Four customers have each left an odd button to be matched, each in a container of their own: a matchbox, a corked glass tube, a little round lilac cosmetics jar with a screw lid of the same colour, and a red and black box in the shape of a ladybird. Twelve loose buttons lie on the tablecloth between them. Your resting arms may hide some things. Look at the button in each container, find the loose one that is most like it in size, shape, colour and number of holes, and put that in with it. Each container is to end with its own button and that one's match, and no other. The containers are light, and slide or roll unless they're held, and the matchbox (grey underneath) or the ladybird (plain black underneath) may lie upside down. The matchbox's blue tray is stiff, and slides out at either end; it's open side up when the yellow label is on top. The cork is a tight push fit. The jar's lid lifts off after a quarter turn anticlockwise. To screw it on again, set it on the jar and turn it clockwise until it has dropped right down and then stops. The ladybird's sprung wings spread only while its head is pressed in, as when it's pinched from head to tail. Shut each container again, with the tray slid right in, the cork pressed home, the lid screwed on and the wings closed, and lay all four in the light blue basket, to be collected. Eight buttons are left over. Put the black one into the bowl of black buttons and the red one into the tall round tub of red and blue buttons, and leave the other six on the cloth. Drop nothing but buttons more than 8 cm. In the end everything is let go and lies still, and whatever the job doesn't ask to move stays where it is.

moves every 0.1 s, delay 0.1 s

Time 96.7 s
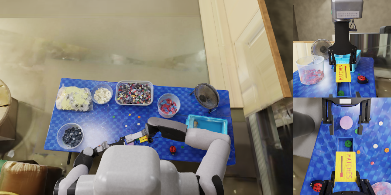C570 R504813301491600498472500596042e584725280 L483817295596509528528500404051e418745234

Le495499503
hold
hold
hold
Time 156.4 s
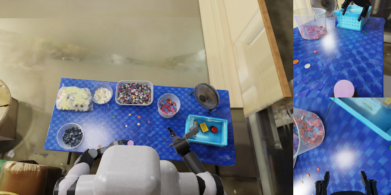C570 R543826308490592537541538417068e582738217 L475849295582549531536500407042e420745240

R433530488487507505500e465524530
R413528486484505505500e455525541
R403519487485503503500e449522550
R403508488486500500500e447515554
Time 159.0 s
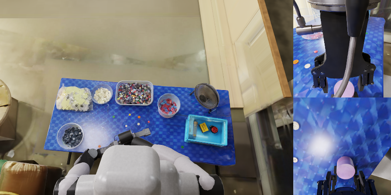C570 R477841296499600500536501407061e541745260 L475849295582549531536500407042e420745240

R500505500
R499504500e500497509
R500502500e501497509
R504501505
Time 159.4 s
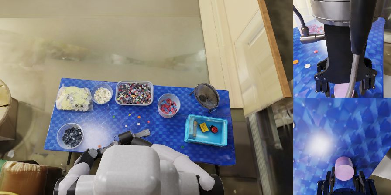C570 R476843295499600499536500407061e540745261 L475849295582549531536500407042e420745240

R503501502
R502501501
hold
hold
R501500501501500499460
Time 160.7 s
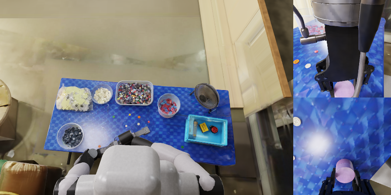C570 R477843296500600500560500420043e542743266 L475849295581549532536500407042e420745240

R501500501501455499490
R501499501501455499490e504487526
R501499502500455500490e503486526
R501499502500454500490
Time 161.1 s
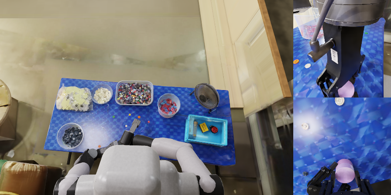C570 R477843296500600500594500467042e544740273 L475849295582549531536500407042e420745240

R501499502501455499490
R500499502501456499490
R500499502501455500490
R500498502501474500490
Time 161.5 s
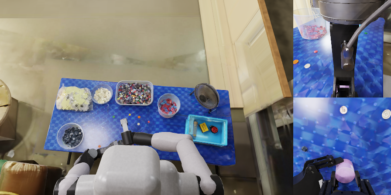C570 R477843296500600500594500533042e544735281 L475849295582549531536500407042e420745240

R500497502501494500490
R500488501
R500478501
R518470498
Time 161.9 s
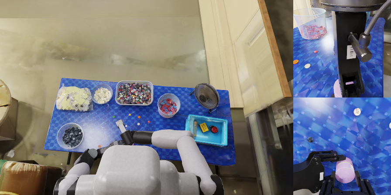C570 R477840296500600501589500546042e546732284 L475849295582549531536500407042e420745240

R537466496e553493505
R548466495e559489504
R547465493
R547465494
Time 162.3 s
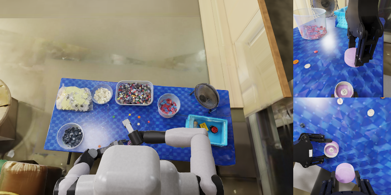C570 R493825293500600501589500546042e567727286 L475849295582549531536500407042e420745240

R547465495
R547465495
R548465495e547464499
R529479497e527474502
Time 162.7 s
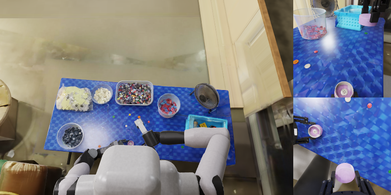C570 R509812290499600500589500546042e583720285 L475849295582549531536500407042e420745240

R510492503
hold
hold
hold
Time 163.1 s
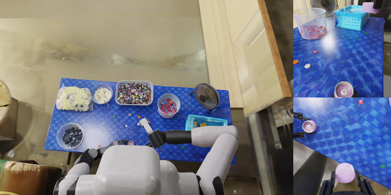C570 R514809290500600501589500546042e589714286 L475849295582549531536500407042e420745240

hold
L500500500500500500518
L500500500500500500518
L500500500500500500515
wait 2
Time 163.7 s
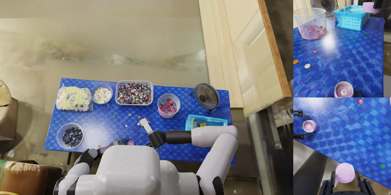C570 R514809290500600501589500546042e589714286 L475849295582549531536500407058e419745239

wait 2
L496497498
L491493496
L487492495
L488492494
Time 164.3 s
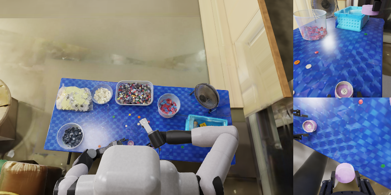C570 R514809290500600501589500546042e589714286 L474847294582548531536500407058e417745237

L489491495
L488491494
L490494495
L494498497
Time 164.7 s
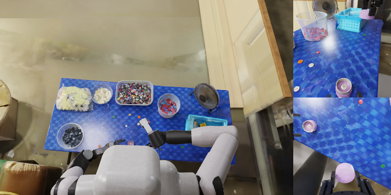C570 R514809290500600501589500546042e589714286 L469843292582548531536500407058e411743233

L498500499
hold
hold
L494499505499502503500e495498502
L481495518497508508500e486494509
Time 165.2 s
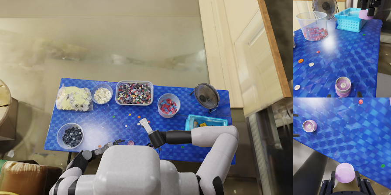C570 R514809290500600501589500546042e589714286 L468843292581550530535499406058e409741234

L464486533496514513500e478489517
L452475546496514516500e474485522
L451469544496511515500e475484520
L466475531498507510500e483488513
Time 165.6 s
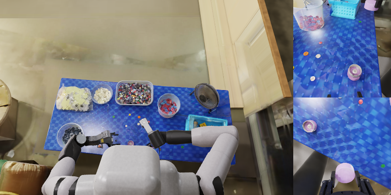C570 R514809290500600501589500546042e589714286 L452836305573568509516496401058e402737238

L485488515500502504500e493495506
L497497503
hold
hold
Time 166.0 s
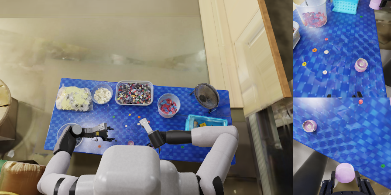C570 R514809290500600501589500546042e589714286 L448833309571570508515496401058e399736242

hold
L501503499499501502500e501501501
L508509499497503505500e506504505
L518516500495505508500e513507511
L526520503495506512500e519510516
L528521508496507516500e523511520
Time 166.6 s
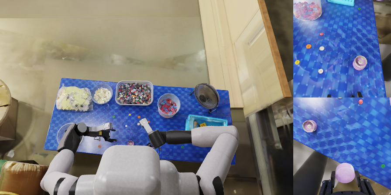C570 R514809290500600501589500546042e589714286 L451839308563578500511492401058e403737244

L529516515497507518500e526510524
L527510524500507519500e529509526
L524503530503506520500e529506526
L522497534505504518500e527504524
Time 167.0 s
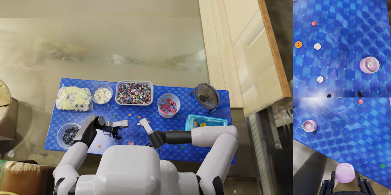C570 R514809290500600501589500546042e589714286 L460846315533594493504491400058e414741254

L519492534506503515500e524502521
L514490529506502512500e519501516
L509493518504501507500e511500510
L506496507e504500504
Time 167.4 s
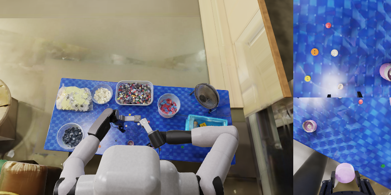C570 R514809290500600501589500546042e589714286 L465844325517599499502499400058e421742260

L502499502
hold
hold
hold
L501503501500500500468
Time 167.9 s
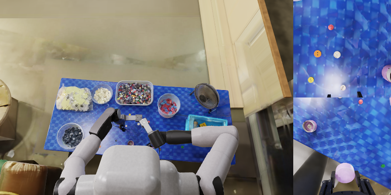C570 R514809290500600501589500546042e589714286 L466843326516599500502500400058e422742261

L501506501500500500468
L501507501500501500480
L502507500500501500495
L502506500
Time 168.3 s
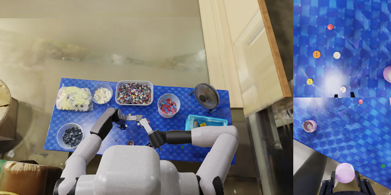C570 R514809290500600501589500546042e589714286 L466846326516599500502499400027e424742262

L501505500
L501505501
L501505501
L501504501
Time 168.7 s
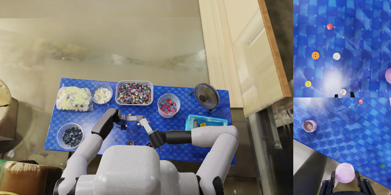C570 R514809290500600501589500546042e589714286 L467848326516599500502499400026e425742262

L501504501
L501505501
L501505500
L501503500
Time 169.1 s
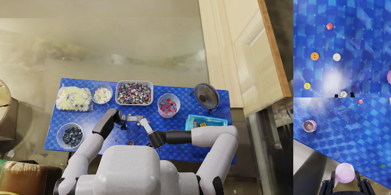C570 R514809290500600501589500546042e589714286 L467849326515599500502499400026e427742263

L501503501
L501504501
L500504500
L500504500
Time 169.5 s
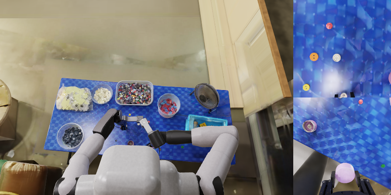C570 R514809290500600501589500546042e589714286 L467851326515599500502499400026e428742264

L500502501
hold
hold
hold
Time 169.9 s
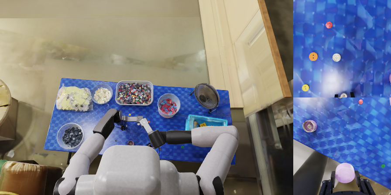C570 R514809290500600501589500546042e589714286 L467852326515599500502499400026e428742264

hold
L501501500500500500495
L500502500500500500495
L500502500500500500495
L500502500500500500495
L499501499500500500495
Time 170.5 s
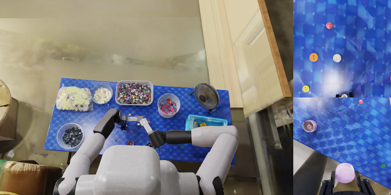C570 R514809290500600501589500546042e589714286 L468852327516599500501500400019e429742264

L499501499500500500495
L499501499500499500495
L499501499500499500495
L499494499500500500495
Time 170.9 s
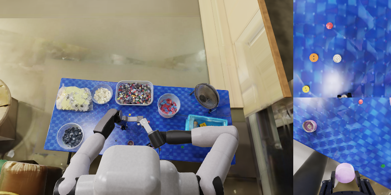C570 R514809290500600501589500546042e589714286 L468852327516599500502500400014e428742264

L499488499500500500495
L499486500500500500495
L499486499500500501508
L499486500
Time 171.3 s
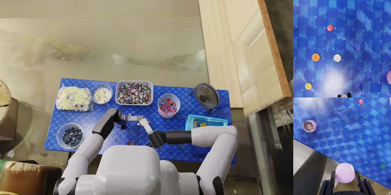C570 R514809290500600501589500546042e589714286 L468847327515599500502500400013e426742262

L499491499
L498497499
L498501498
hold
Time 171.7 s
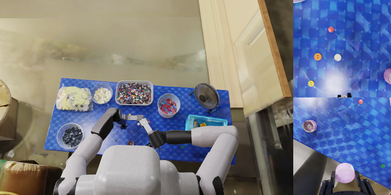C570 R514809290500600501589500546042e589714286 L468844327515599500501500400013e423742261

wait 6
L500500496500499498500e496501496
L501500486501499494500e486501485
L502499473502498490500e475501471
L503496459502497487500e466499460
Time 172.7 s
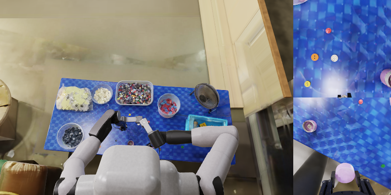C570 R514809290500600501589500546042e589714286 L468844321523597502504501400013e418742255

L505489450501497484500e461494454
L506482447501497484500e461488454
L507478450501497486500e465484459
L509478457500498489500e472484469
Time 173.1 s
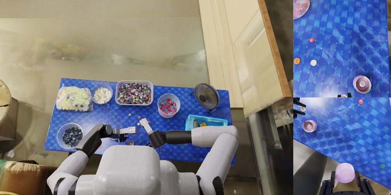C570 R514809290500600501589500546042e589714286 L471838302544590505510501400013e405739240

L507484473499499493500e483489481
L503492489500500497500e494495493
L502497499
L501498501
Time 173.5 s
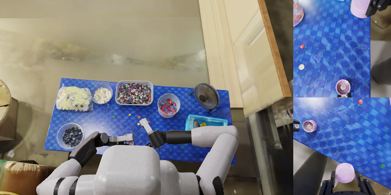C570 R514809290500600501589500546042e589714286 L472834294549587505511500401013e399736234

L502498501
L501498501
L501499502
L501499502
L501499502
L501499502
L501499502
L501499502
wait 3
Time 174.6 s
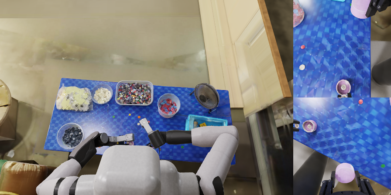C570 R514809290500600501589500546042e589714286 L473834295549587505511500401013e400736234

hold
L505508500e505503504
L513522501e514510511
L516525499e517511512
L509514499e510506507
L502504500
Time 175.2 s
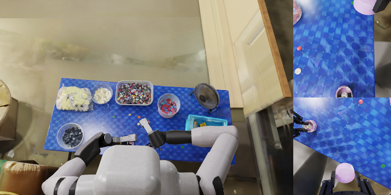C570 R514809290500600501589500546042e589714286 L477841295550587506511500401013e403738236

hold
hold
hold
L500500499500501500540
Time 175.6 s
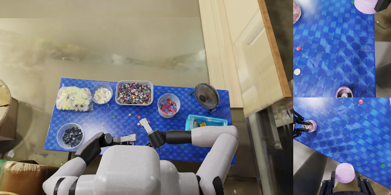C570 R514809290500600501589500546042e589714286 L477841295549587506511500401013e404739237

L500500499500501500540
L500500499500500500533
L499501499499500500514
L499501499499500500505
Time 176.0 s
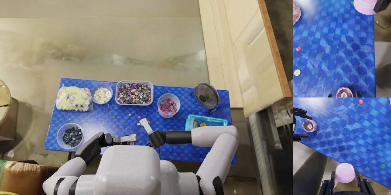C570 R514809290500600501589500546042e589714286 L477841295550587505510500401056e404739237

hold
hold
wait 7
L500503500502497494500
L499506500503494489500
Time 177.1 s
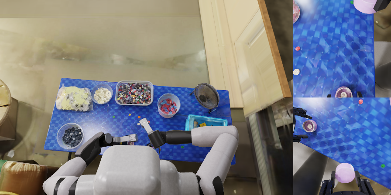C570 R514809290500600501589500546042e589714286 L478841296554584507512501401058e404739236

L495508496501496494500
L496507497501496494500
L499505500503495490500
L496508497502495492500
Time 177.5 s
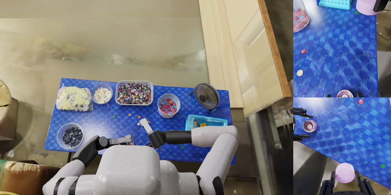C570 R514809290500600501589500546042e589714286 L478843296564576514518502402058e405739234

L496508497501496493500
L498506498501496493500
L497507499501496493500
L498505499501496494500
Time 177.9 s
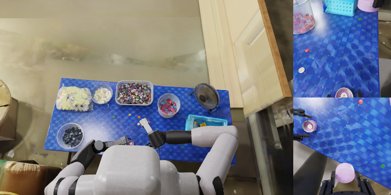C570 R514809290500600501589500546042e589714286 L477845295571568518524502403058e407740233

L497506500501496495500
L498505500502496494500
L498506499502496493500
L498505500501496493500
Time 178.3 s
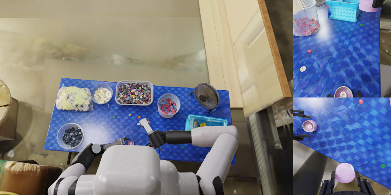C570 R514809290500600501589500546042e589714286 L477847295576560524529501404058e411742234

L497506500501496494500
L498506500502497494500
L498506500501496494500
L498505501501496494500
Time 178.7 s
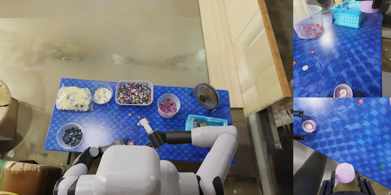C570 R514809290500600501589500546042e589714286 L476848295580552529533501406058e415744237

L498504500501498497500
L499503500
hold
hold
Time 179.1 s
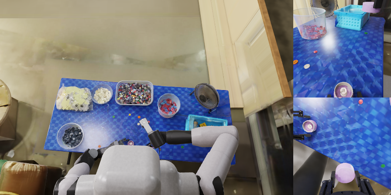C570 R514809290500600501589500546042e589714286 L476849295581549531536500407058e419745240

hold
L500500500500500500460
L500500500500500500460
L500501500500500500460
L500501500500500500460
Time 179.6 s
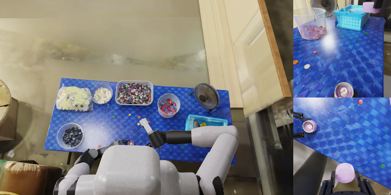C570 R514809290500600501589500546042e589714286 L476849295582549531536500407042e419745240

L500500500499500500460
L499500500499500500460
hold
L498501499
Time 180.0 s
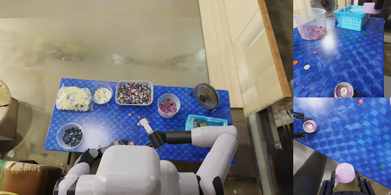C570 R514809290500600501589500546042e589714286 L476849295582549531536500407042e419745240

L498501499
hold
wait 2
R497503503e497503500
R486508511502500501490e489511500
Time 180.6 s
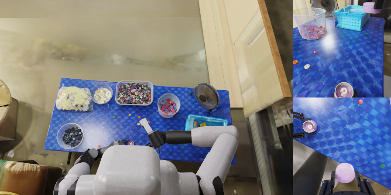C570 R514809290500600501589500546042e588715286 L476849295582549531536500407042e419745240

R471516521504500502490e477522499
R458522525504501503490e466532495
R450526523504503503490e457539489
R447529516502504502490e450541482
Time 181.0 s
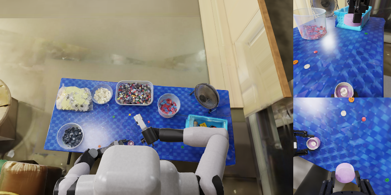C570 R500817302497600509590498544042e576725283 L476849295582549531536500407042e419745240

R448532505499506501490e447539476
R454533494497508501490e447535471
R462532482494507500490e452528468
R471529473492506499490e457521469
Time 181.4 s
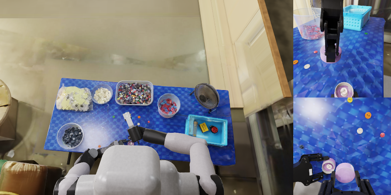C570 R484828305498600509593499537042e559738276 L476849295582549531536500407042e419745240

R478523472493505498490e466514474
R487514478494503499490e479508484
R494506489497501500490e491503493
R499502498
